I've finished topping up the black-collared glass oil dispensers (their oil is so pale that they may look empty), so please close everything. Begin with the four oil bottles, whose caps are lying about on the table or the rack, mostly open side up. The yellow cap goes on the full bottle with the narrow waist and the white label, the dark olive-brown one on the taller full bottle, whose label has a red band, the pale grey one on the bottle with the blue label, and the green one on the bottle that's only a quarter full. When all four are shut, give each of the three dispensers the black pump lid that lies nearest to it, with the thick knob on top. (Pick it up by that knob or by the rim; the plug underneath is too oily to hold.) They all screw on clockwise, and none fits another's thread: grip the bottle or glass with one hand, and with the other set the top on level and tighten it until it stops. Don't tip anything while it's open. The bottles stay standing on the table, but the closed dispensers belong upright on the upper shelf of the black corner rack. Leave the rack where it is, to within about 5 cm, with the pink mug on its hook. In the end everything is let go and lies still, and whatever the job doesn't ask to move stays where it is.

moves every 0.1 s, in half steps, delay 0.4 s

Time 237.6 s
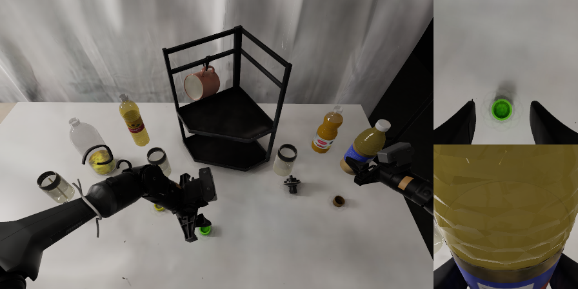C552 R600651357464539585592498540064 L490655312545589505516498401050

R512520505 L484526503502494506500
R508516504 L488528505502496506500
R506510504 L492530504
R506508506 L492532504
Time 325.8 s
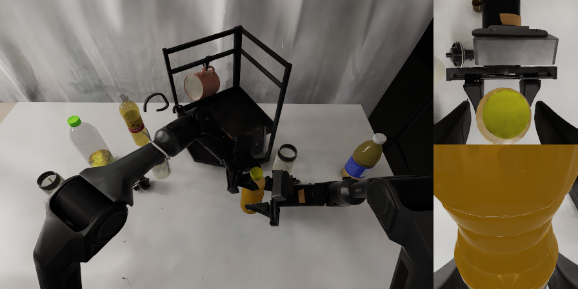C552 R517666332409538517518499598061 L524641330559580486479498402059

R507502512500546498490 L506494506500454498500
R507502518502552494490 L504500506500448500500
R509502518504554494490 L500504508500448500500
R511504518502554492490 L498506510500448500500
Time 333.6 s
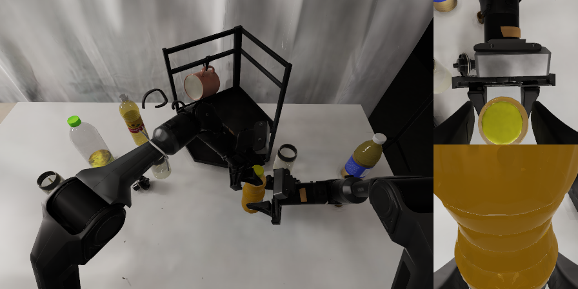C552 R518665332410540516518500598061 L526636330561578488479501402053

R496482500502500504490 L460448490503464488500
R494464500502500506490 L457460486498456490500
R498438502502502504490 L455464486496452490500
R500420504 L453466486496452490500
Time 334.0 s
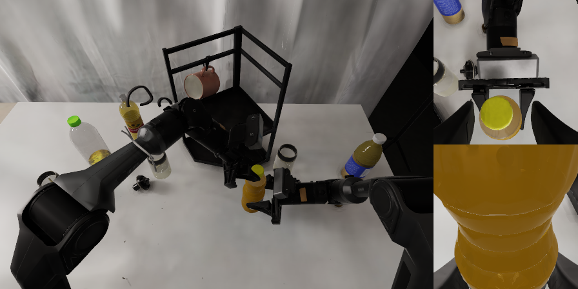C552 R518665332410540517518500598061 L523628328567574492482506402053

R508414508498512502490 L451468486497452488500
R517418513498518500490 L449470486499452488500
R531422523498530498490 L447470484499452486500
R541432532498540496490 L447470482499454484500
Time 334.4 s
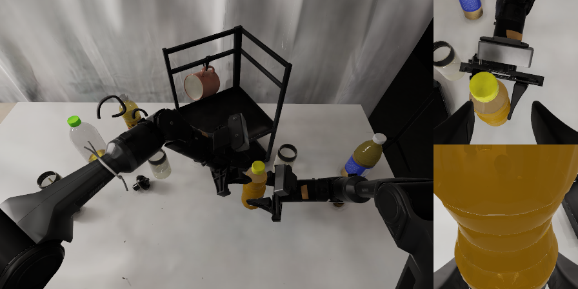C552 R518659333410538519519498598061 L516623325569572506504504400053

R554442542498550494490 L466474492501468488500
R562448551498556494490 L482480501504482492500
R569452557496560494490 L496484506506492496500
R575454561496562496490 L498488506506496498500
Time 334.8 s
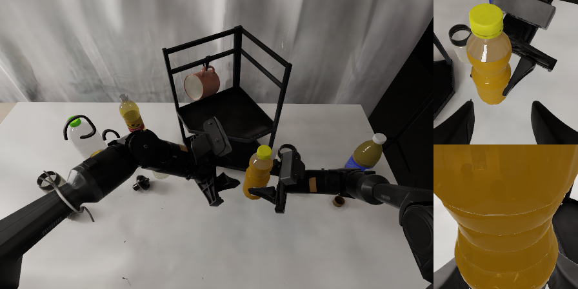C552 R519643333410535525526498596061 L507620321569569522530500405053

R579460565498564496490 L498488504506498498500
R583464570498564496490 L498486504506498498500
R587472576498564496490 L500488504
R592474580496564496490 L500492504
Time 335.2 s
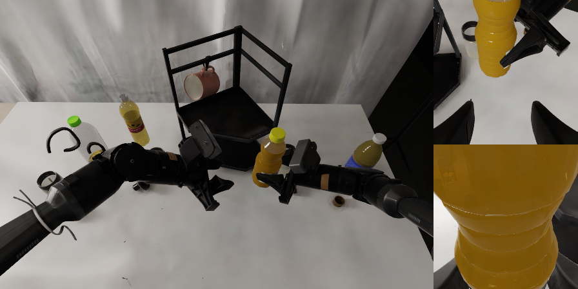C552 R526632338418535546548498588061 L504618320569567528539499408053

R592476582498562496490 L500496502
R592474584498560494490
R590474584500558494490
R588476584500556496490
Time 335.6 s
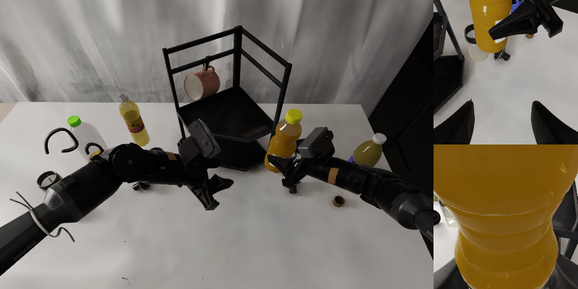C552 R535626346434535566570499571061 L504617321569566530539500408053

R588484582500552496490
R588492582498550494490
R586500582498546494490
R584504580498542494490
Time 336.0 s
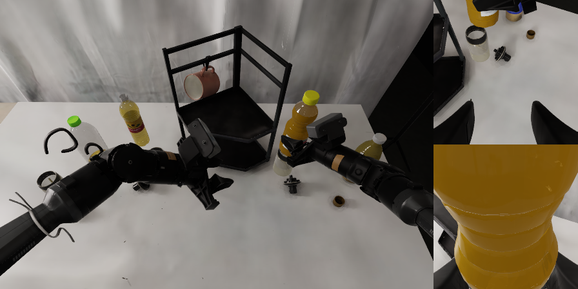C552 R547622357454535582587499549061 L504617321569566530540500408053

R580510579500538496490
R575516575500534496490
R571528571500532494490
R571536567500532494490
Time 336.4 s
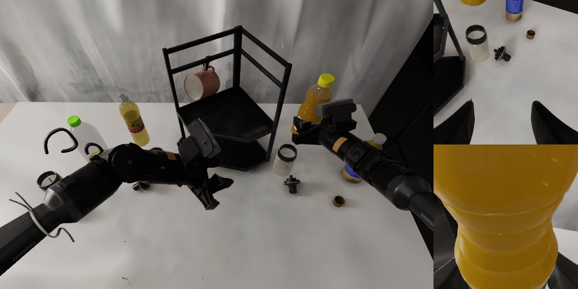C552 R558620369474534590596500528061 L504617321569566530540500408053

R567546561498532494490
R561548557498530494490
R546548554500530496490
R534548553500530496490
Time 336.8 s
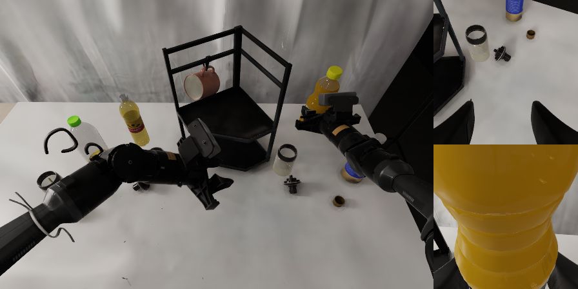C552 R568624380489532594599500512061 L504617321569566530540500408053

R524548547498532496490
R520550541496534498490
R525548529496538500490
R531544519496542500490
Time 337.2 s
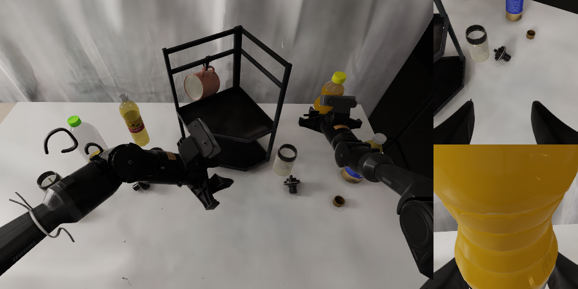C552 R578634388507534594600500493061 L504617321569566530540500408053

R538538506498544500490
R546534496498544502490
R538544494500534502490
R524550499500522500490
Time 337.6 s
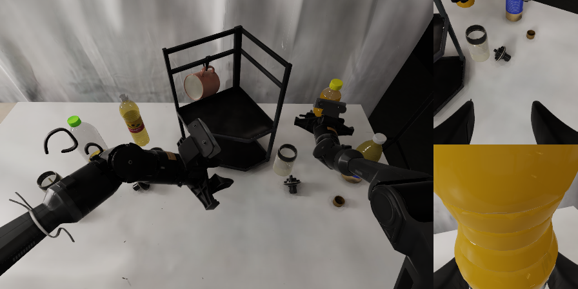C552 R583645392528536589595499470061 L504617321569566530540500408053

R506538506500508500490
R491532514
R483528521504492502490
R479516523504490502490
